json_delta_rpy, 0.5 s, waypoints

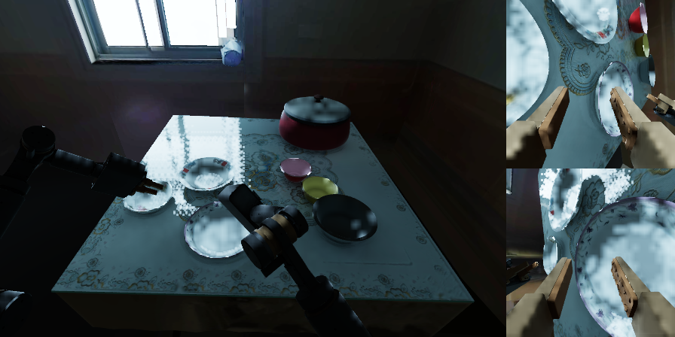R 676 48 111, 68 42 -60, -25 -64 -73, 30. L 760 281 107, 25 -74 -62, -19 -67 72, 30. Base. Head 0 36. Camera 227 -2 576, 80 0 -59, 0 -100 1

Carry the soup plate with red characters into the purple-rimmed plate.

{"right": {"position": {"x": -0.1, "y": 0.2, "z": 0.1}, "rotation": {"roll": -0.1, "pitch": -0.1, "yaw": 0.1}}, "base": {"forward": 25.8, "left": -3.0, "turn_left": 0.3}}
